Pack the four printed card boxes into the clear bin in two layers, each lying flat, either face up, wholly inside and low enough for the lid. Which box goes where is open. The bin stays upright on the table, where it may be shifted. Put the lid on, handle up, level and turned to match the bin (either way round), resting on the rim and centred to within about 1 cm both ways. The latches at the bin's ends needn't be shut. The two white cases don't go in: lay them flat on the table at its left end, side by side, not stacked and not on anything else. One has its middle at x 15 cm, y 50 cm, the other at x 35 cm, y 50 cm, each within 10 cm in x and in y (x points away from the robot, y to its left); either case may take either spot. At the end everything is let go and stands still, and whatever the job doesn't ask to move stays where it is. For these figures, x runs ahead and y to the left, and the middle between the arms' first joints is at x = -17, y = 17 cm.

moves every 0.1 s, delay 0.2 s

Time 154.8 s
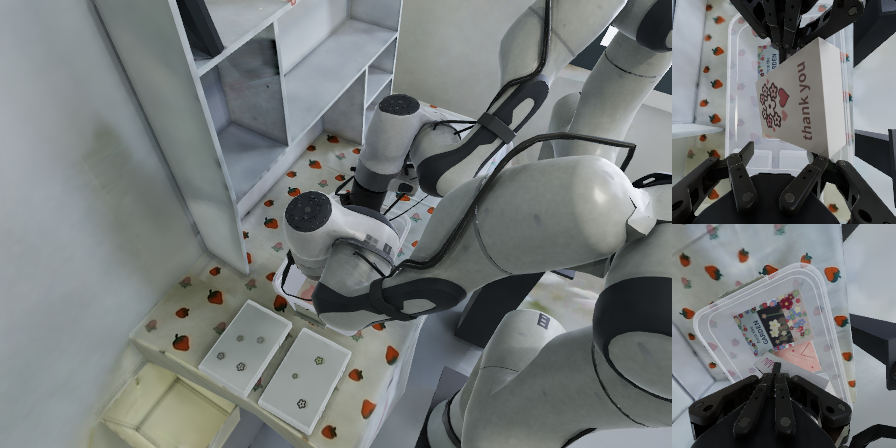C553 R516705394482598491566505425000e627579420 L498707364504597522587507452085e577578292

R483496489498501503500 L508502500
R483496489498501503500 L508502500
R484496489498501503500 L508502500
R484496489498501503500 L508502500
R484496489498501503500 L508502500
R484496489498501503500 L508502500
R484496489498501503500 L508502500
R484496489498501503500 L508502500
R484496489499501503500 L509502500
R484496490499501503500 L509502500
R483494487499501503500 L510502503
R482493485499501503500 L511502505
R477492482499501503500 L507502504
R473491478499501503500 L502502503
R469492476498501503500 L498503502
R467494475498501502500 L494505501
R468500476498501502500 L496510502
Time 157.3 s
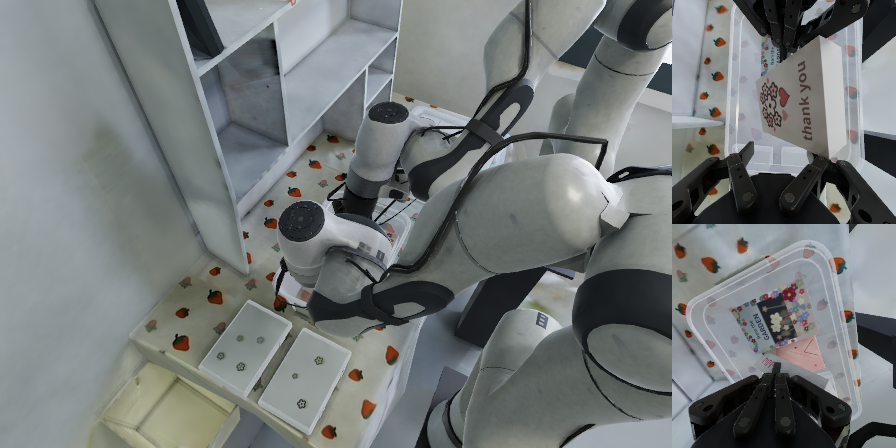C553 R511708392482598491566505425000e620581422 L494710362503598522589507454085e574578294

R485496489498501503500 L503501503
R486497489498501503500 L503501503
R486496489498501503500 L503502503
R486497489498501503500 L503502503
R486497489498501503500 L503502503
R486497489498501503500 L504502503
R486497489498501503500 L504502503
R486497490498501503500 L504502503
R486497489498501503500 L504502503
R486497489498501503500 L504502503
R486497489498501503500 L504502503
R486496489498501503500 L504502503
R486496489498501503500 L504502503
R486496489498501503500 L504502503
R485495486498501503500 L504502506
R485494483498501503500 L505502509
R483498484498501503500 L503507510
R480503484498501503500 L502512511
R482508483498501503500 L504517511
R483511483499501503500 L506520510501501501500
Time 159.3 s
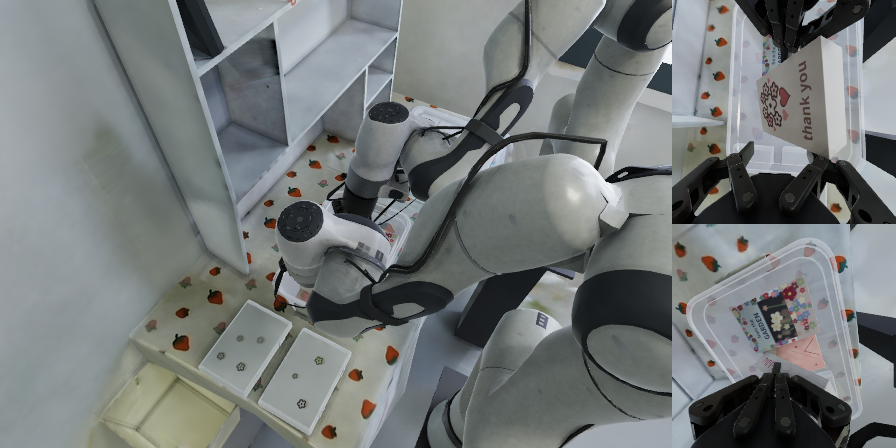C553 R511708392482598491566505425000e620581422 L493710362503598522589507455085e573578294

R487512481499501503500 L511522508501501502500
R492512480499501503500 L516522506501501503500
R493512479498500504500 L519523505501500505500
R493514479498501504500 L521525503500500505500
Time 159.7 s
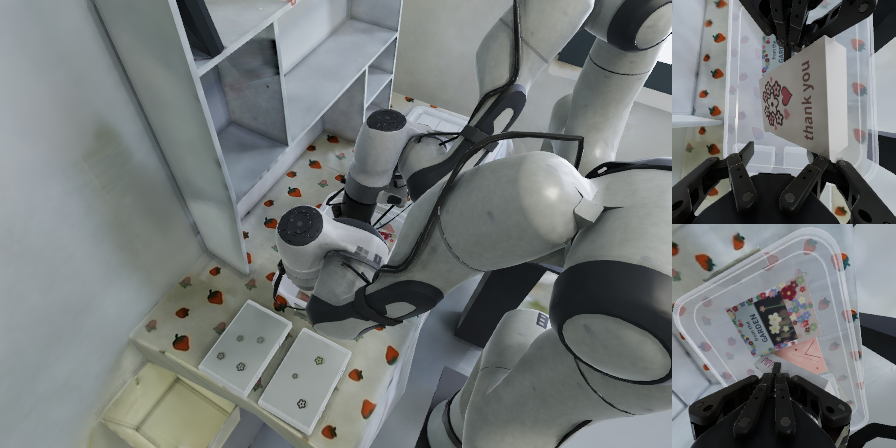C553 R511712392483598491566505425000e617582422 L492714362501598521588509454085e570578296

R490516481498501504500 L522528501500500505500
R487518482498502504500 L522530499499500505500
R483517485497502504500 L522530498498499504500
R481517487497502504500 L521529498498499504500
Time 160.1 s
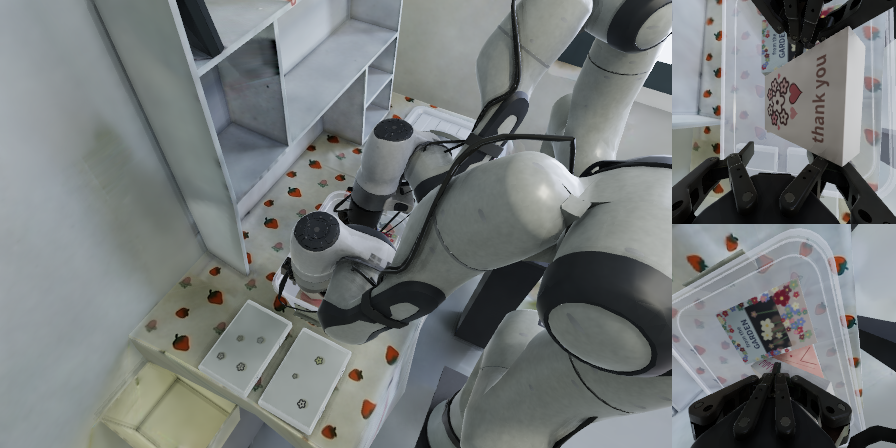C553 R515717391483598492567505426000e616582422 L491718363494597522587516454085e568578298

R479515490497502504500e475510497 L521527498498499503500
R477513493497503505500e477509496 L520526497498499502500
R476507493498503505500 L521521497
R477502492498503504500 L521516498
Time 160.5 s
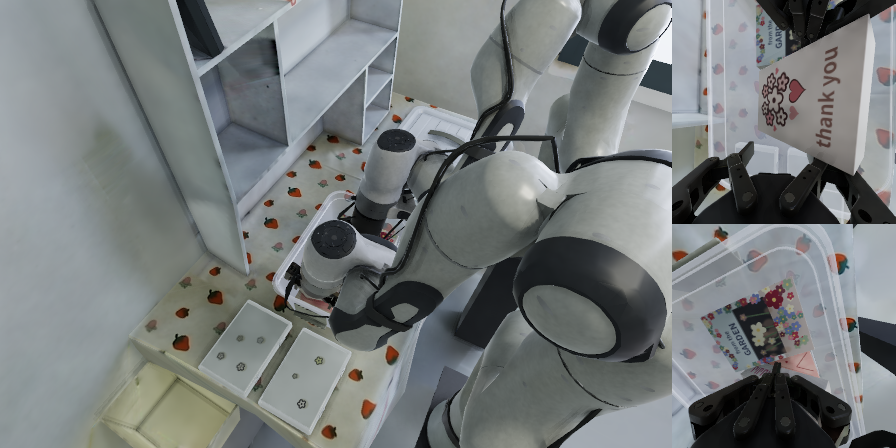C553 R517722390483598491567505426000e613583422 L492723362487597521586522454085e565578301

R479498495498503504500 L519511498
R481495498497503504500 L518509497
R483495501497503504500 L516508496
R485495504498503504500 L515507496
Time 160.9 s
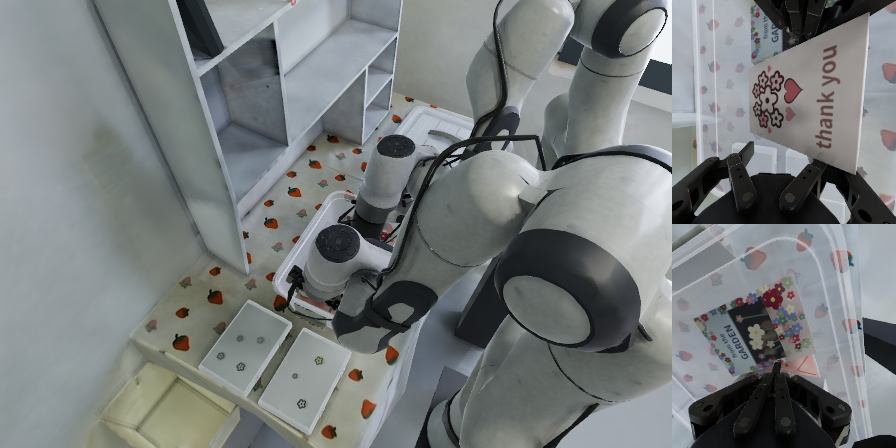C553 R517725390483598492567505426000e611584421 L492726362486597520586522454085e562579302

R486495506498502504500 L514507495
R488495509498502504500 L513507494
R490495512498502504500 L512507493
R492495514499502503500 L511506493
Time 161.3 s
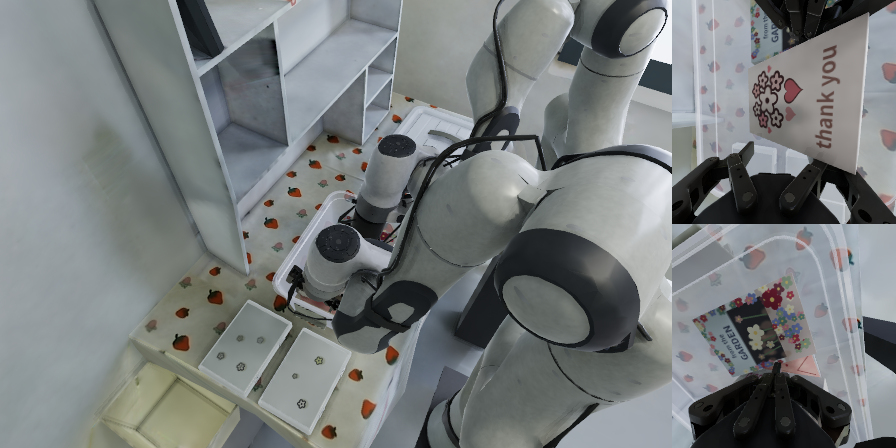C553 R517725390482598491566505425000e611584421 L492726362486597520586522454085e562579302

R492495513499502503500 L511506492
R492494512 L510506491
R492494511 L509506491
R492494510 L509506491
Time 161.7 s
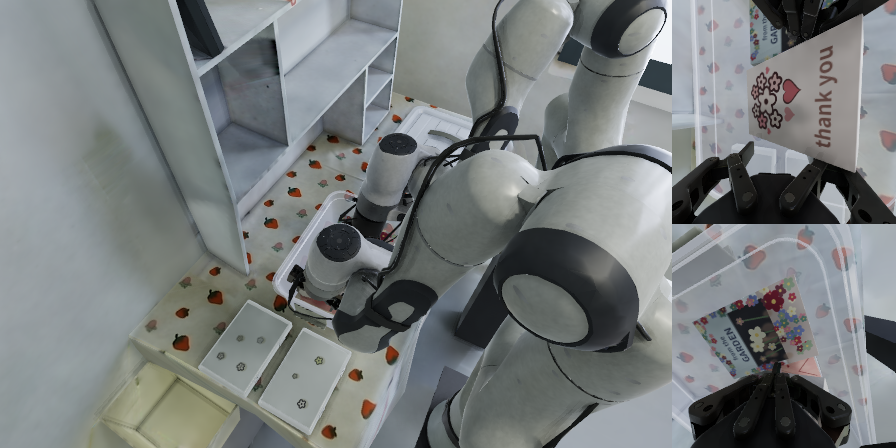C553 R517726391481598490566505425000e611584422 L492726363486597520586522454085e562579303

R492494510 L509506490
R493494510 L509506491
R494494509 L508505491
R497496507 L505502493
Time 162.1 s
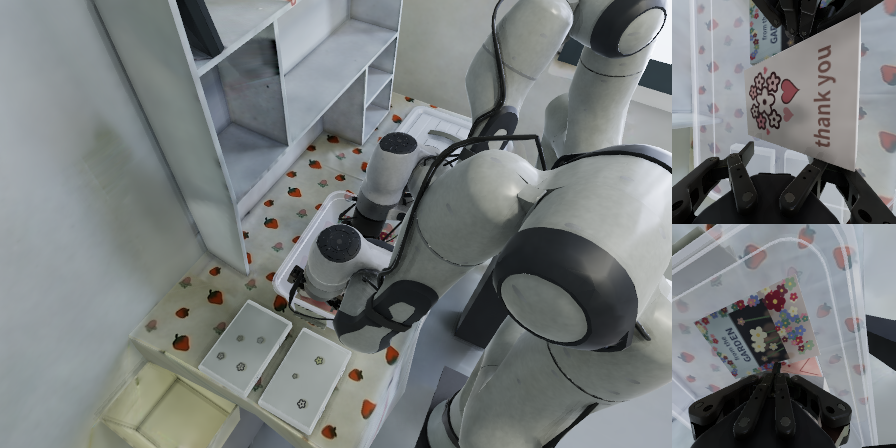C553 R516725391480598489566505425000e611584422 L493726362487597520587521455085e562579303

R500497505 L501500494
R502498503 L497498495
R502498502 L496497497
R503499501 L496497497
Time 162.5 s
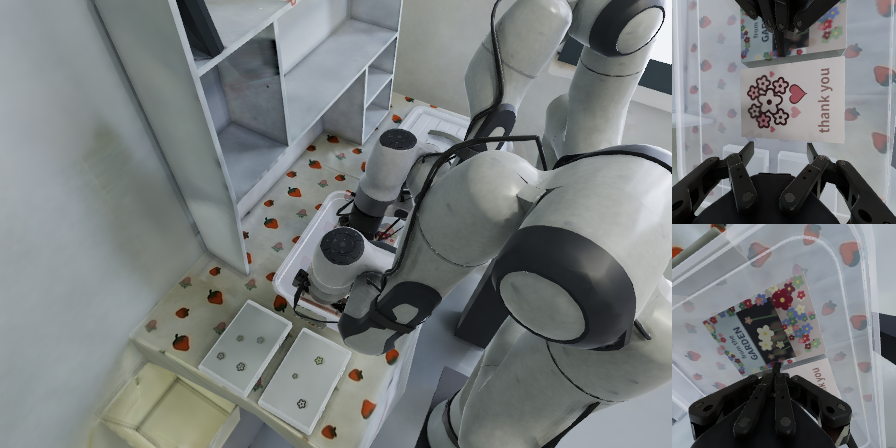C553 R514724393478597489565506424000e611584422 L496728361488597519587519455085e562579303

R503500501 L497497497
R504501501 L498498497
R504501501 L498498497
R503501501 L499498498
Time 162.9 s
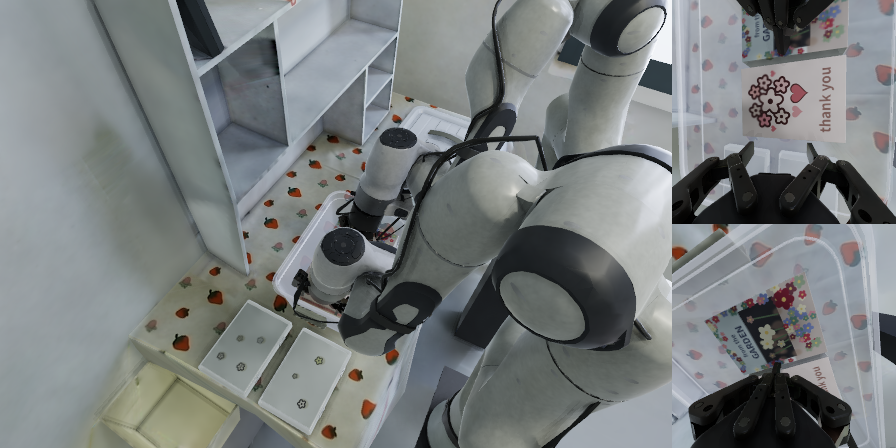C553 R514724393478597489565506424000e611584422 L495728361488597520587520455085e562579303

R502500501 L499498498
L500498499
hold
hold
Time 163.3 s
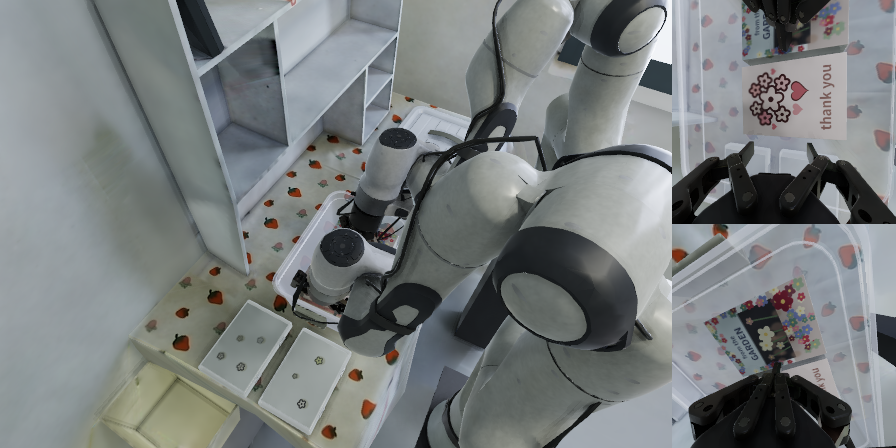C553 R515724393479597490565506424000e611584422 L495728360487597520587521454085e562579303

hold
hold
hold
hold
